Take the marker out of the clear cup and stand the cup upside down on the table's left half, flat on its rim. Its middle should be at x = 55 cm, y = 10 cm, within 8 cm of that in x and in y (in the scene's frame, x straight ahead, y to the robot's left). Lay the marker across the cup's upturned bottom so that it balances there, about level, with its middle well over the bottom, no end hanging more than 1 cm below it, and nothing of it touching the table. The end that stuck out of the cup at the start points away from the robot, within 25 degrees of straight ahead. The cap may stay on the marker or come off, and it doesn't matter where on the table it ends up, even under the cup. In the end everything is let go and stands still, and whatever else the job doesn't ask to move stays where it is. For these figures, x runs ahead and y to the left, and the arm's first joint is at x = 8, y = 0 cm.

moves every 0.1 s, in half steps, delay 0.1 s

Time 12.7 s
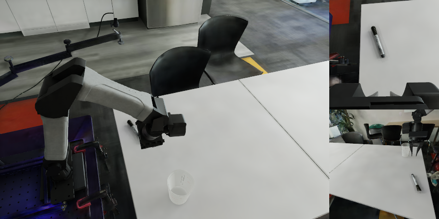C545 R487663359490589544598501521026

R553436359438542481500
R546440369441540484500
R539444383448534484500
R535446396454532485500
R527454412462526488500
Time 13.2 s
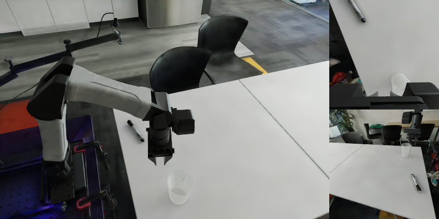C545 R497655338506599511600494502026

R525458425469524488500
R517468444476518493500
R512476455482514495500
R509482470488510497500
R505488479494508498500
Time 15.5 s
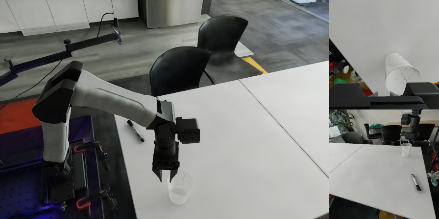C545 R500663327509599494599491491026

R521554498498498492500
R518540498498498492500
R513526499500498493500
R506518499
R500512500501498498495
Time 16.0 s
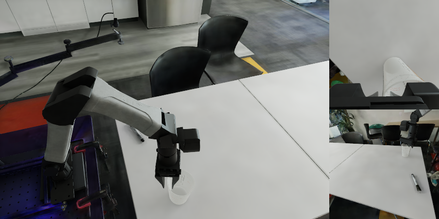C545 R503670326512599494599487491026

R497510501500498500495
R496510499500496500495
R494510501500496500495
R494510501500496500495
R497504501500498500495
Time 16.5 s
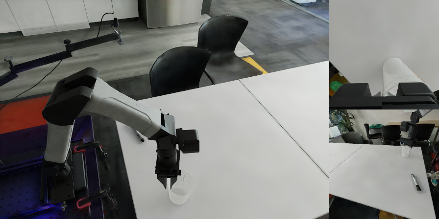C545 R503671326512599494599487491012

R502500501500498500495
R502498501500498500495
R500498500500498500495
R500498500500500500495
R500498500500500500495
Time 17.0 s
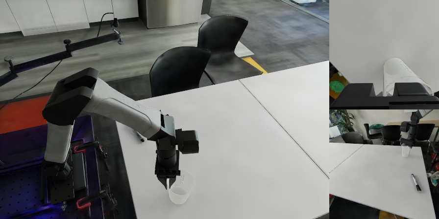C545 R503671326512599494599487492007

R500498500500500500507
hold
hold
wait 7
R500476500504500501500
R499452502508500498500
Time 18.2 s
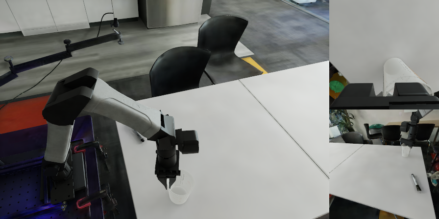C545 R503671326512599494599487492007

R494434515521500498500
R494422530533502494500
R492432550547502488500
R487450564554500489500
R481470574558500489500
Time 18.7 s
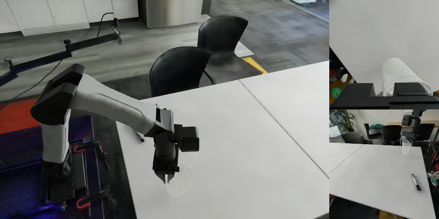C545 R501661330514598512598487488006

R476486578562498491500
R474498577563498493500
R482500572564500491500
R492500568565500486500
R500500568565500484500
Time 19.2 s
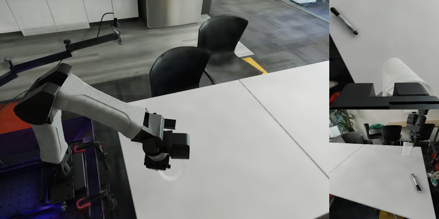C545 R494661341515588545598493481006

R502498567564500481500
R504496566564500478500
R504498566565500476500
R507502563565500476500
R507510563565500476500
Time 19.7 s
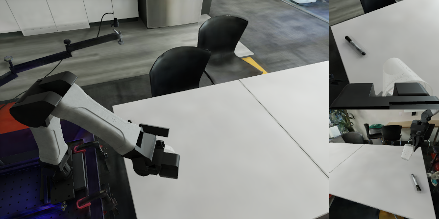C545 R490664350521565573597497476006

R509520562566500478500
R504528558564500481500
R503528556564500481500
R508522549559500478500
R511520544553500476500
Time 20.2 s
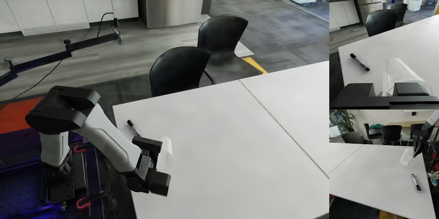C545 R487673359524534591596503473006

R513524531539502478500
R515530520528502480500
R516526511519502484500
R517520507513500487500
R513506506510500490500
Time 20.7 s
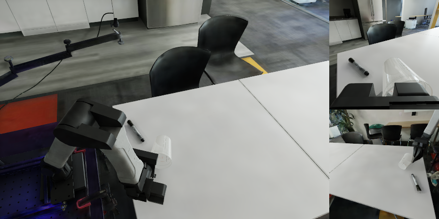C545 R487680363527519595596501473006

R509498504507500493500
R511496502505500493500
R505496503505500496500
R505496503505500496500
R505496503507500497500
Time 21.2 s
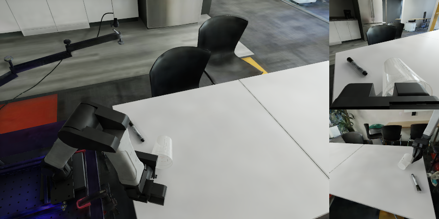C545 R488681363527517595596498473006

R502496504
R501498503
hold
hold
hold
